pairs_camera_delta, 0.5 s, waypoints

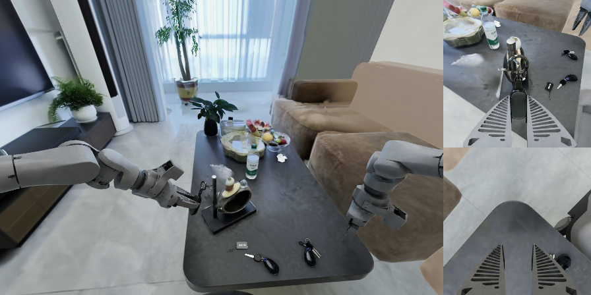R 489 341 690, 2 85 53, -71 39 -59, 58. L -107 205 681, 54 46 71, 53 47 -71, 30. Base. Camera 753, 0 -84 -55

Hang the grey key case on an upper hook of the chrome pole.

R: position x=+0 y=+0 z=+0 rotation rx=-0.1 ry=-0.1 rz=+0.0 grip=+1 | L: position x=+27 y=+9 z=+32 rotation rx=+3.5 ry=+2.2 rz=-5.9 grip=-11 | base forward=+0 left=+0 turn_left=+0.0
